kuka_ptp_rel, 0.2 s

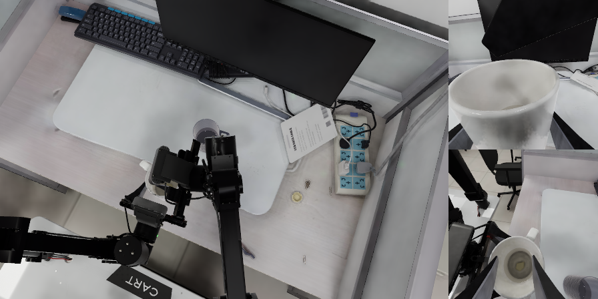R joints 33 114 128 -81 -49 -62, 298 24 305, -19 78 -59, 97 22 -2, 41. L joints -67 96 43 59 -75 8, 291 34 221, 99 12 -1, 12 -99 -5, 80. Camera 192 -175 1147, 26 12 -96, 43 -90 0

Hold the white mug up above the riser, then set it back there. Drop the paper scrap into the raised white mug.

R: PTP_REL {A1 -1.54, A2 -0.69, A3 0.29, A4 -2.14, A5 -0.86, A6 -1.48}
R: GRIP(42.1)
L: PTP_REL {A1 1.49, A2 -0.97, A3 -1.46, A4 0.47, A5 1.81, A6 -0.15}
L: GRIP(39.0)
